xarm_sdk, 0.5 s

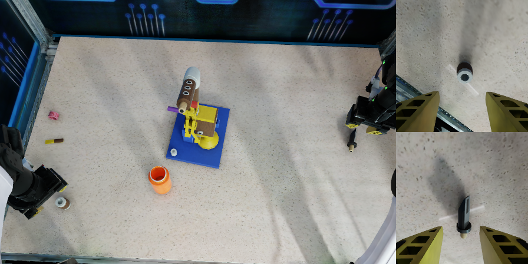R 425 -410 64, -1 0 -100, -32 -95 1, 39. L 192 392 92, 1 1 -100, 77 -64 0, 50. Camera 34 34 826, 43 1 -90, 4 -100 1
right.set_servo_cartesian([425.1, -409.5, 63.5, 179.7, 0.4, -18.5])
right.set_gripper_position(357)
left.set_servo_cartesian([191.8, 392.3, 92.1, 180.0, -0.5, 50.6])
left.set_gripper_position(460)

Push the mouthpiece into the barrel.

right.set_servo_cartesian([412.1, -409.3, 59.7, 179.1, 3.8, -19.5])
right.set_gripper_position(354)
left.set_servo_cartesian([191.9, 392.2, 92.3, 180.0, -0.6, 50.5])
left.set_gripper_position(458)
